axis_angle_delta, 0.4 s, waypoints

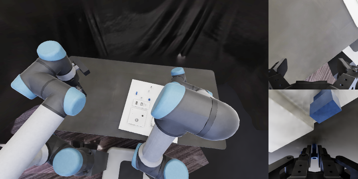R 384 -389 30, -51 -43 -74, 65 -76 0, 11. L 324 255 297, -3 0 -100, -66 -75 2, 85. Camera 40 -42 951, 44 3 -90, 10 -100 2

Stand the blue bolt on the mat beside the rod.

right position: -0.1 0.0 0.0; rotation: 0.01 0.11 -0.99 0.3; gripper: 2.5
